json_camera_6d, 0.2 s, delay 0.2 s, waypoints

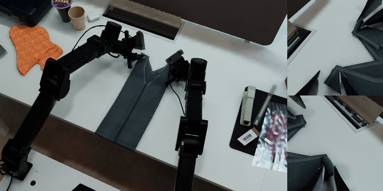R 133 -124 1499, -38 -42 82, 83 -56 9, 16. L -4 -186 1519, 81 9 58, 11 95 -30, 32. Camera 1253, 1 -50 -87
{"right": {"position": [0.133, -0.124, 1.499], "rotation": [-0.421, -0.714, -0.560, 0.825, -0.558, 0.090], "gripper": 0.016}, "left": {"position": [-0.004, -0.186, 1.519], "rotation": [0.582, -0.305, -0.754, 0.107, 0.948, -0.301], "gripper": 0.032}}

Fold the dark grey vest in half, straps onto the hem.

{"right": {"position": [0.133, -0.124, 1.499], "rotation": [-0.423, -0.710, -0.563, 0.825, -0.559, 0.085], "gripper": 0.000}, "left": {"position": [-0.006, -0.180, 1.533], "rotation": [0.597, -0.311, -0.740, 0.116, 0.946, -0.304], "gripper": 0.000}}
